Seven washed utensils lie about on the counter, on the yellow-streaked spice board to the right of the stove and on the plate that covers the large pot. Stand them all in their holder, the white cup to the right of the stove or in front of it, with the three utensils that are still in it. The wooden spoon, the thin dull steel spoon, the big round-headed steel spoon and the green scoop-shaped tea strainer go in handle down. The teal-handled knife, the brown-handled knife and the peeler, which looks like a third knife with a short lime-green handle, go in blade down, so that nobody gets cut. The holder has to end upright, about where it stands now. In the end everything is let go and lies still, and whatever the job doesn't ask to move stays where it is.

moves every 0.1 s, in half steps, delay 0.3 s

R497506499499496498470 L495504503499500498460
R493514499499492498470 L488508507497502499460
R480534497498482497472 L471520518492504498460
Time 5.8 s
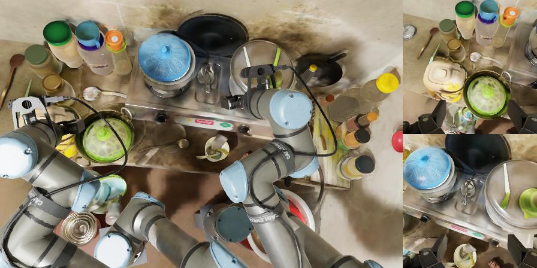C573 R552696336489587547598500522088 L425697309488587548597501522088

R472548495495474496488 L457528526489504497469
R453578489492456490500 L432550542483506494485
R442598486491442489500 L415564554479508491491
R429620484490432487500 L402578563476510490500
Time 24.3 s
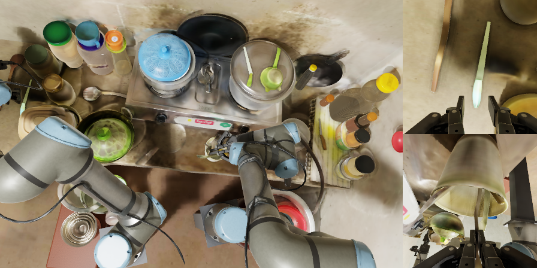C573 R539767308418555487524513404007 L344784358500600500600500509039

R503500501500500500520
R500500500500500500520
R500500500500500500508
R503498501
R507496501
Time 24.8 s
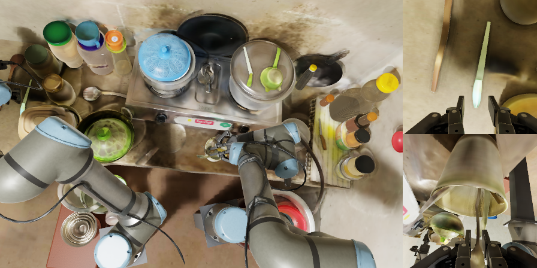C573 R540767308418555487524513404027 L344784358500600500600500509039

R516492505
R524490505
R537482509
R544476510
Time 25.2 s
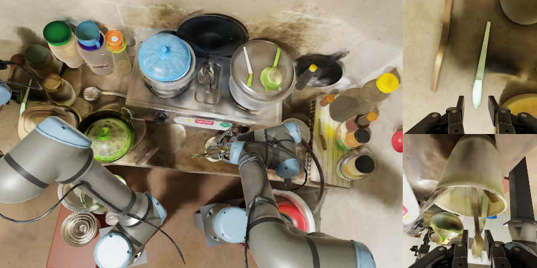C573 R541767308418555487524513404027 L344784358500600500600500509039

R568468515511496496500
R587466516526492493500
R616482520548484483510
R631502519560480476510
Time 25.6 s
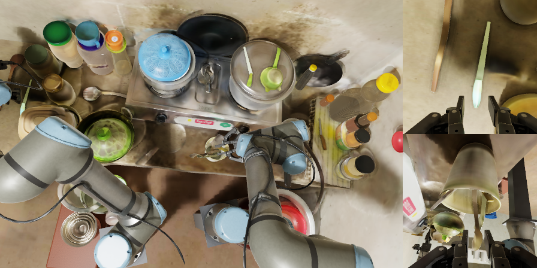C573 R548763310418556487525514404027 L344784358500600500600500509039

R643514519567478468509
R643514519566478466500
R644506521562476463500
R645500522559474463500
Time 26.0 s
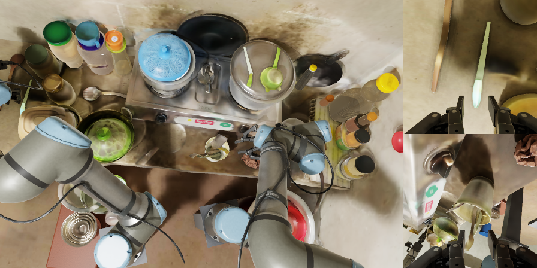C573 R571762313427569499539540417037 L344784358500600500600500509039

R645496527557470459500
R643498531557466459500
R642506538554462457500
R640514541549458457500
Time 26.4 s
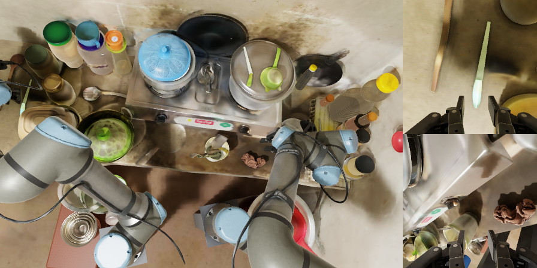C573 R601762318446582521565556449037 L344784358500600500600500509039

R641520536539460455500
R641520527532464455500
R645520514524472457500
R644518505520474457500
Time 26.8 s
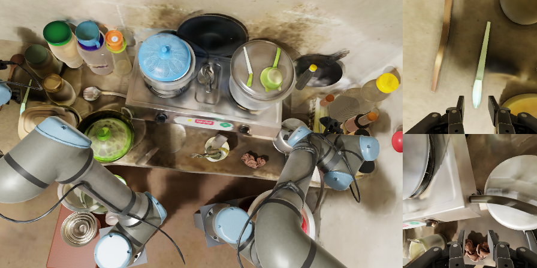C573 R623764324461586533586547481037 L344784358500600500600500509039

R645522493514478460500
R642526488512480459500
R628536484507486464500
R612540484503488469500
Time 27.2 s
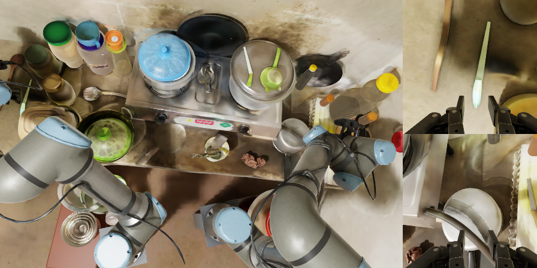C573 R649767326479589540597523501037 L344784358500600500600500509039

R575544491503492480500
R548542496500494488500
R519532501
R509524500
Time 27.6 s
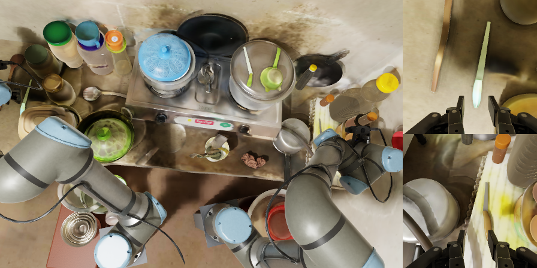C573 R671775323494590542599502510037 L344784358500600500600500509039

R503510501
R500506500
hold
hold
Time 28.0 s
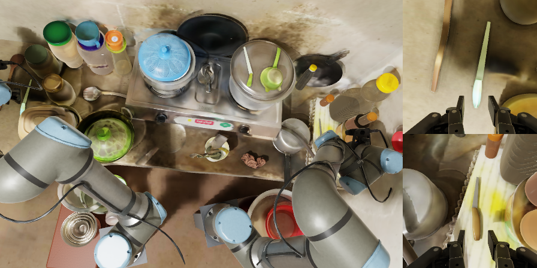C573 R672779323495591542599501511037 L344784358500600500600500509039

R498508501499500498506
R498512501500498496506
R496526505497494490505
R495534507494490490500
R494540510492490490500
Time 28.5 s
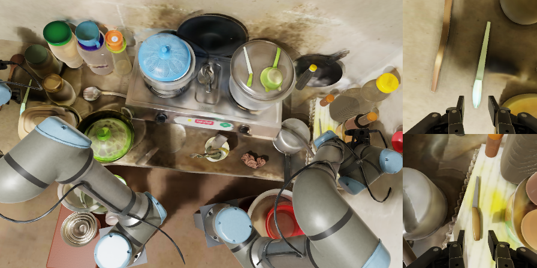C573 R672780323496591542599499512043 L344784358500600500600500509039

R496536509495494491500
R496532509497496495500
R497528511
R499524510
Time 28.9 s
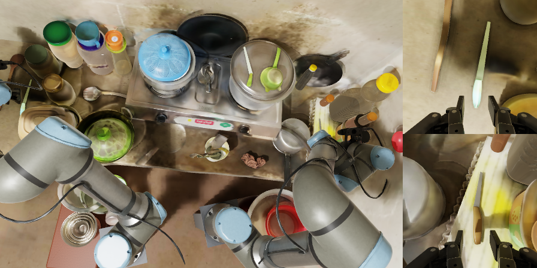C573 R671786325499592538598494517042 L344784358500600500600500509039

R500520509
R501514506
R500510504
R501506502
